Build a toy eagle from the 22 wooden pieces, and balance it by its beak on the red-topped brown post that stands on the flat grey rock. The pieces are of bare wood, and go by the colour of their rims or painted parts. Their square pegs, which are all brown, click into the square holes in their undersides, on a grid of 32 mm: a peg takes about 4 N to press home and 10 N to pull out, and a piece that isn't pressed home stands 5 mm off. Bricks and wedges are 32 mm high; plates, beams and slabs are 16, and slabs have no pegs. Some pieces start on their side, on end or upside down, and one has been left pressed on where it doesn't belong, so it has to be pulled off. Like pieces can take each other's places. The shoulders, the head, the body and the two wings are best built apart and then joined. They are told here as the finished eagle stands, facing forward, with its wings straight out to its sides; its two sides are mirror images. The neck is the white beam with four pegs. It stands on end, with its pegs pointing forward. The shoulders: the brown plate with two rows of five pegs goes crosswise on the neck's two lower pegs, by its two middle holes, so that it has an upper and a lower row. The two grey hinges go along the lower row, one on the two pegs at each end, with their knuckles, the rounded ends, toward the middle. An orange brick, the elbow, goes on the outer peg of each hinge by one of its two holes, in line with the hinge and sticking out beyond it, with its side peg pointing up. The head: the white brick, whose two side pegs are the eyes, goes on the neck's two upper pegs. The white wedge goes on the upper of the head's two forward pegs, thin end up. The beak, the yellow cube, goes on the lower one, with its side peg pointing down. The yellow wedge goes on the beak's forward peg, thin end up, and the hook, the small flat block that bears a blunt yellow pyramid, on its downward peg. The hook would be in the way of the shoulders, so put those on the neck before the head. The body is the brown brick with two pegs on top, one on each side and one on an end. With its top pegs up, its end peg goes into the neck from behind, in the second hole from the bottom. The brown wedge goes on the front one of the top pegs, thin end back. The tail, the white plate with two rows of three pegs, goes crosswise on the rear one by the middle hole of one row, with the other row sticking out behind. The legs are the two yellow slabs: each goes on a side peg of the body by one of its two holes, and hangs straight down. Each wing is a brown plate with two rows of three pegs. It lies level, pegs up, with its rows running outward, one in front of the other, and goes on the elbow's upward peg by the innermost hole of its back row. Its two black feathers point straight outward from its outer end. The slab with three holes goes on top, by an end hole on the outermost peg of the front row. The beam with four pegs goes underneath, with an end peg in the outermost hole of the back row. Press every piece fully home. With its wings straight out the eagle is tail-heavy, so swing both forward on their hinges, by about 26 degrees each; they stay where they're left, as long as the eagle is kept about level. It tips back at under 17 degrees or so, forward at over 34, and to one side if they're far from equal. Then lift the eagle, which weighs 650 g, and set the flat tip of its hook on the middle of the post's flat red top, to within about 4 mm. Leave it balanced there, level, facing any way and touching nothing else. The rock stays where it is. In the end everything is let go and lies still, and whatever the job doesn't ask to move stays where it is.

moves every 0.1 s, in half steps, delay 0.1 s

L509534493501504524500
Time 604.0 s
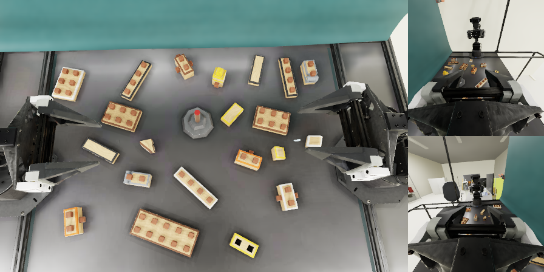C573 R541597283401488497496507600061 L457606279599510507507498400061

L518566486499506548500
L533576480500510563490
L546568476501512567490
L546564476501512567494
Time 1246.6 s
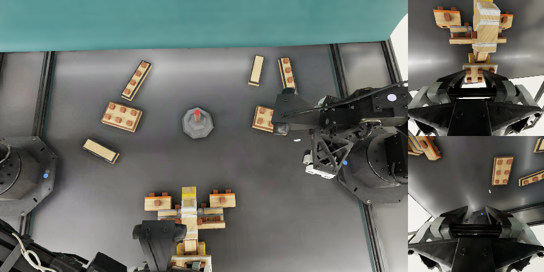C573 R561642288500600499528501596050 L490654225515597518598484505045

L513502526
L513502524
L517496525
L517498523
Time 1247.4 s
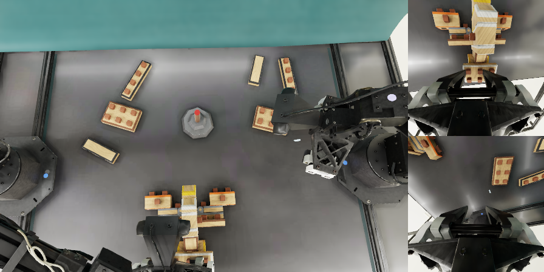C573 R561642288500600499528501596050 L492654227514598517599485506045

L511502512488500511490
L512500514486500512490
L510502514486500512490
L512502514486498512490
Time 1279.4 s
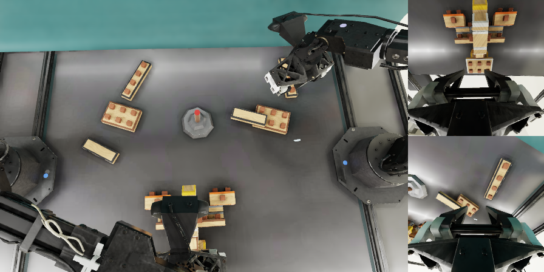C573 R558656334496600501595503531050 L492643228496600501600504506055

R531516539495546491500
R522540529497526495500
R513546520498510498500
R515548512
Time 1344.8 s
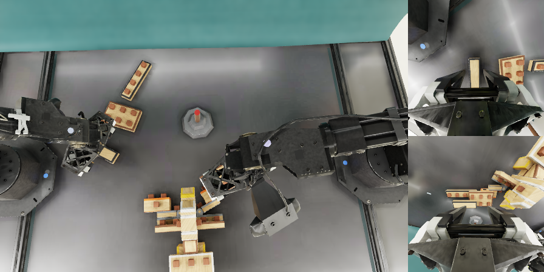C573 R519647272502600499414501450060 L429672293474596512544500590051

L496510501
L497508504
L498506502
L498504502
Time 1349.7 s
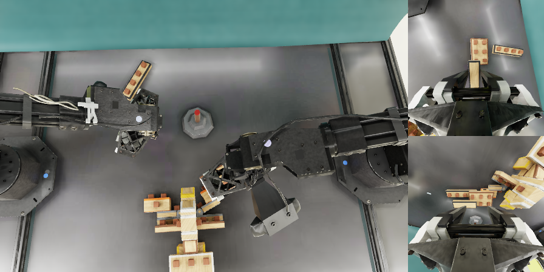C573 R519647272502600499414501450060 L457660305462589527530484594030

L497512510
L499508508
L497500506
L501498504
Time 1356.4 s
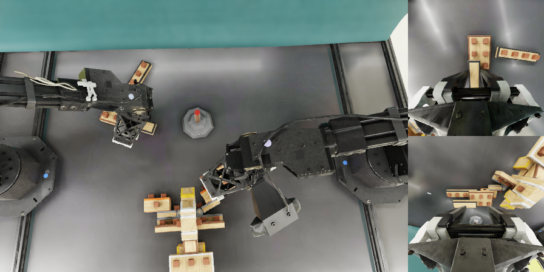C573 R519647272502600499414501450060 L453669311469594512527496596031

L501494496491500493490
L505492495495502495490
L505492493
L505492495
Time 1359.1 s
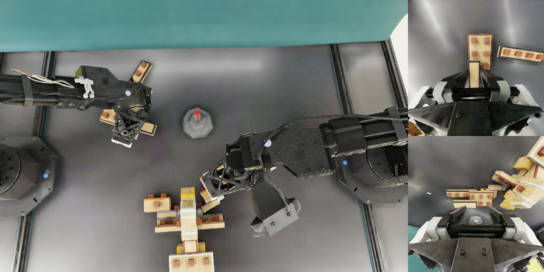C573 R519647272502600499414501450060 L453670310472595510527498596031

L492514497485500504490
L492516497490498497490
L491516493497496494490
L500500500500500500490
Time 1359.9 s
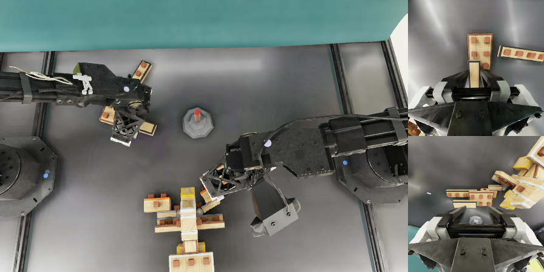C573 R519647272502600499414501450060 L453670310473596507528501596031

L498504500500500500514
L498504498500500500513
L496504499500500502511
hold
hold
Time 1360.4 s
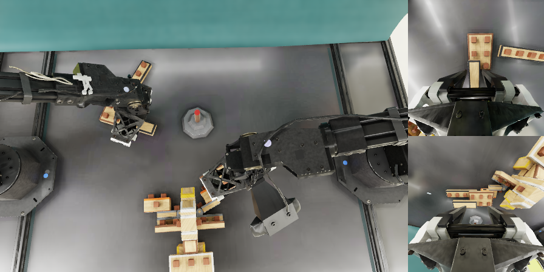C573 R519647272502600499414501450060 L453671310474596506528501596042

hold
L502474500
L508446497
L515430510492522497500
L517426523485548492500
L515446536480562487508
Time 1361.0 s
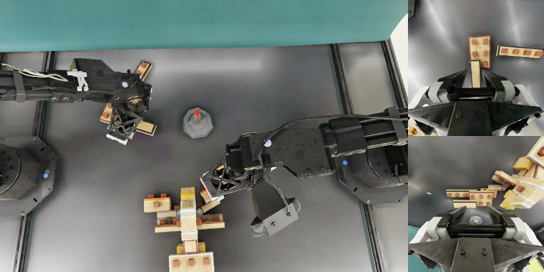C573 R519647272502600499414501450060 L453663310472596505542508590042

L508464544480566487508
L508472547482570485505
L510476548482572483500
L509474550486572482500
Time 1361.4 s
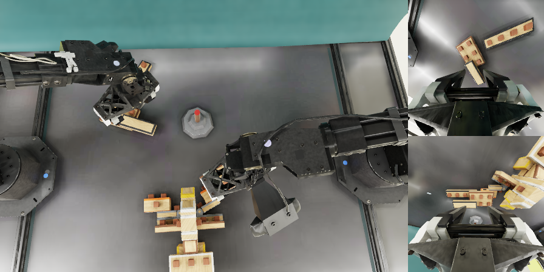C573 R519647272502600499414501450060 L453660317478598501578517560050

L507474549488570482500
L505474553491572481500
L507472553493572479500
L503472555495572479500
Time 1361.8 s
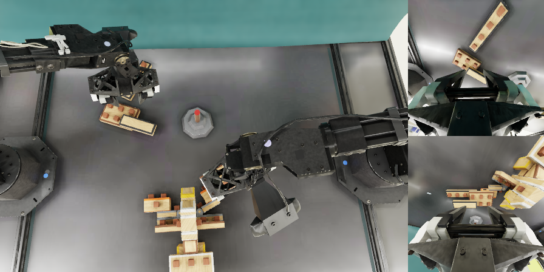C573 R519647272502600499414501450060 L453659323485599498597515520050

L502470557497570479500
L503472555501566480500
L501478555503562480500
L502502545504542484500
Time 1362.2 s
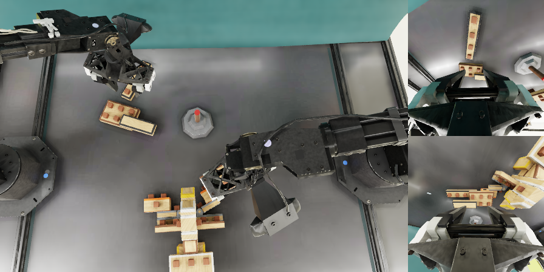C573 R519647272502600499414501450060 L451657330492600497596507473050

L499526538506520487500
L496540526505508493500
L493544519
L492536517
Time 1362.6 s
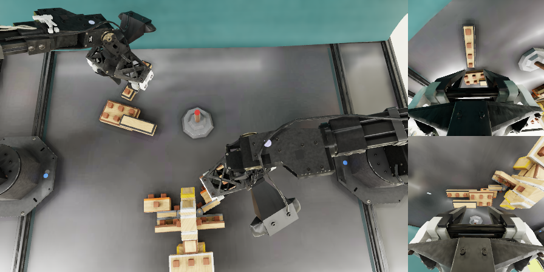C573 R519647272502600499414501450060 L451663335498600500591502459050

L492526515
L494516513
L496514512
L497508510
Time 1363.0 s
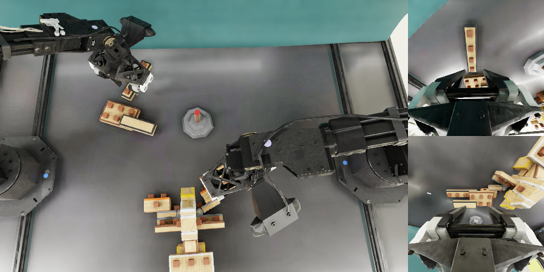C573 R519647272502600499414501450060 L450666336498600500591502459050

L499502508
L499500506
L499500506
L499498506
L499498508
L499498508
L499498508
L499498508
L499498508
L499500508
L501500508
L499498508
L499498508
L499498508
L501496508
L501498510
L499498508
L499498508
L501498508
L499498508
L499498508
L501498508
L499498508
L499498508
L498500514
L495498520
L493504521
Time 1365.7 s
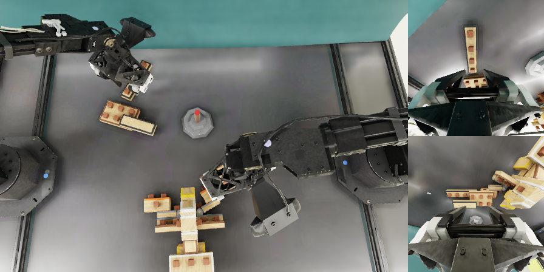C573 R519647272502600499414501450060 L450668336498600499591502459050

L497504524
L500512518503498494500
L502520514
L500526512
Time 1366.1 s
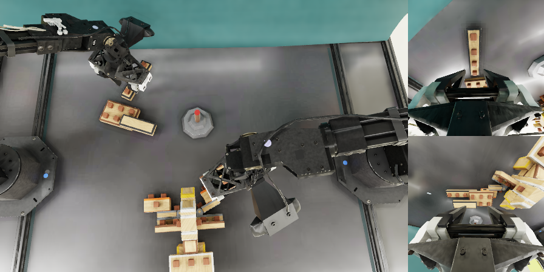C573 R519647272502600499414501450060 L449670338499600500591501459050

L501526508
L499522506
L499518506
L499510506
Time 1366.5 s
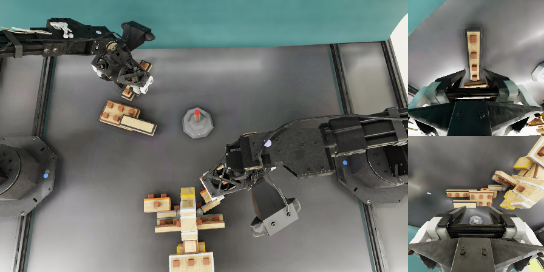C573 R519647272502600499414501450060 L449674339499600500591501459050

L499506508
L499504506
L499498510
L499500508500500498460
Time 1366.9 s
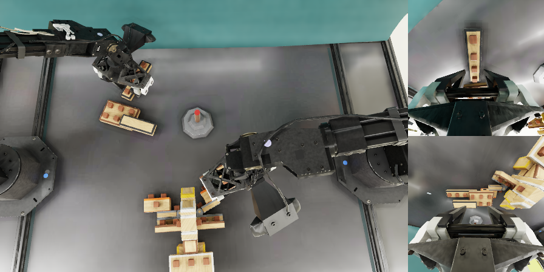C573 R519647272502600499414501450060 L449675338499600500591501459050

L499500506500500498460
L499500508500498498463
L499498508500498498470
L499498508502498498470
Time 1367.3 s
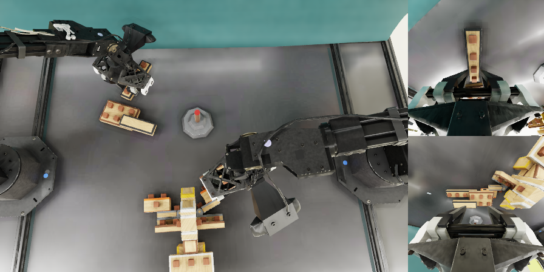C573 R519647272502600499414501450060 L449675338499600499591501459030

L499498510502498498470
L499498508
L497498508
L499498508
L499500506
L499498508
L499498508
L501498508
L499498508
L499498508
L499498508
L501498508
L499498508
L499498506
L499498508
L499500508
L499500508
L499498508
L499498508
L499500506
L499498508
L499500506
L499498508
L501498506
L499498508
L499498508
L501470506500508498490
L501446506500516498490
L507432507503542496490
L517432508505564495490
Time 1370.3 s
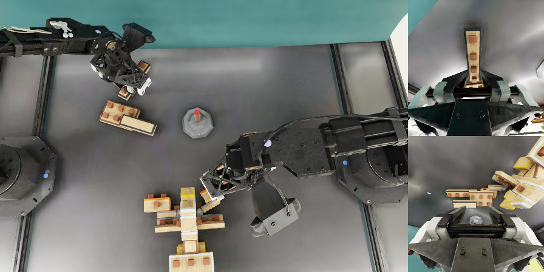C573 R519647272502600499414501450060 L447672338497600497587501451030

L519446507505574493490
L518460504505576495490
L522466503505580495490
L524472501505580495490
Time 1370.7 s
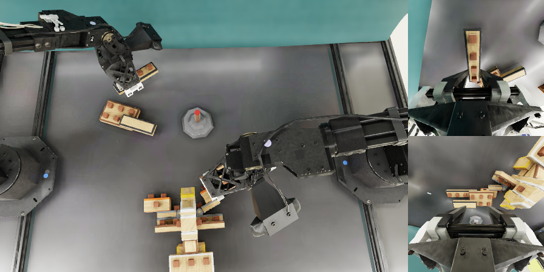C573 R519647272502600499414501450060 L448667338497600497556500417030

L524474501505574493490
L522474503505568493490
L514502504503546494490
L513526512505526493490
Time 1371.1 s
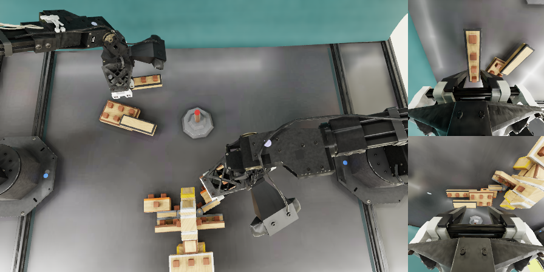C573 R519647272502600499414501450060 L449666337497600498512498401030

L507540511503512496490
L497542508
L495534507
L495528509
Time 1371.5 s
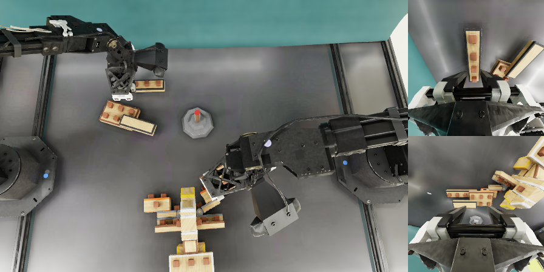C573 R519647272502600499414501450060 L450672339498600499506499400030

L497518508
L495514505
L498508502
hold
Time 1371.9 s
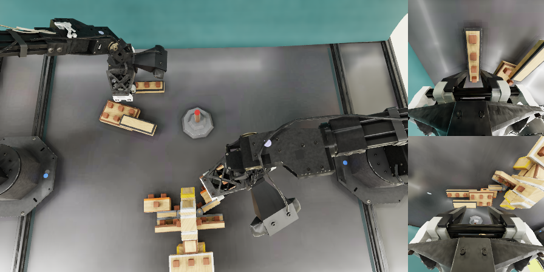C573 R519647272502600499414501450060 L449675340498600499506499400030

hold
hold
hold
L499498504
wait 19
L500500500
L498498500
L500496502
L500494500
L500494502500498498521
L500494502500500498521
L500494502500500498517
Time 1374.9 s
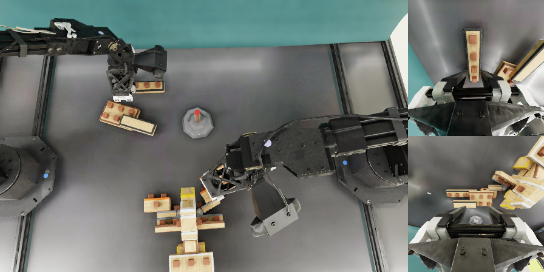C573 R519647272502600499414501450060 L449675340499600499506499400040

L500496500
L502494502
L502494500
L502496502
L502464500
L502436500
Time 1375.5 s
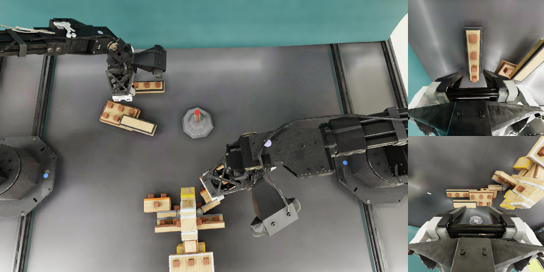C573 R519647272502600499414501450060 L448675340498600499506499400049

L510404487504476499500
L519384476506450497500
L526406457505434497506
L529430447505430495506
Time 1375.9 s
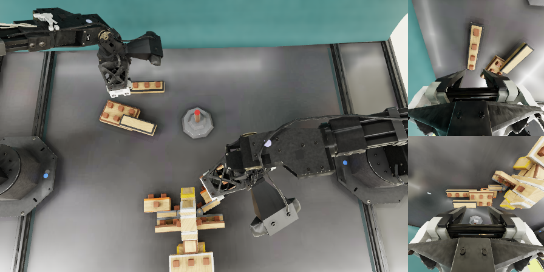C573 R519647272502600499414501450060 L448661335496600498534499406052

L526454445505428495500
L520466442505426497500
L512474439502426498500
L510476441502426498500
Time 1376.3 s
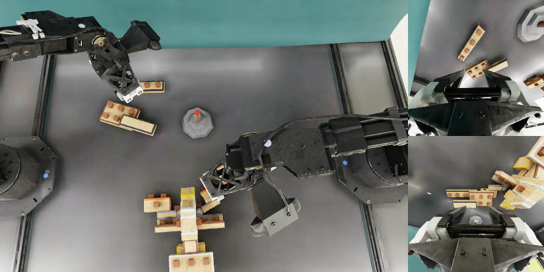C573 R519647272502600499414501450060 L450656326498600499575501434055

L508480445502432498500
L505486448502438498500
L500514468502460498500
L498538484500480498500
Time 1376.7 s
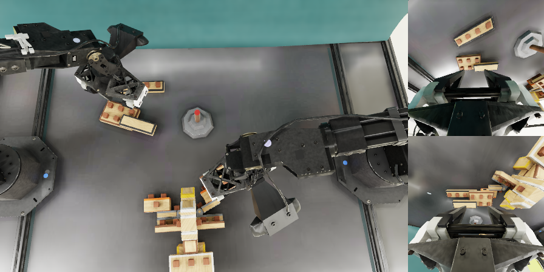C573 R519647272502600499414501450060 L450655318498600500595502469055

L498544498502492498500
L497544506
L497536508
L495530507
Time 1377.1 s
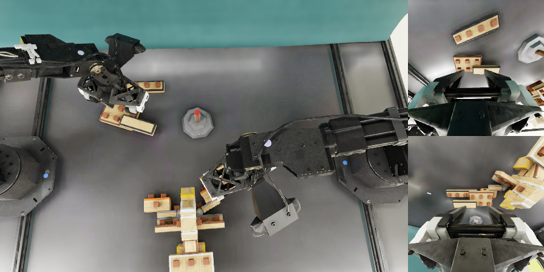C573 R519647272502600499414501450060 L449661318499600500596501472055

L497522506
L497516506
L500508502
L500504500
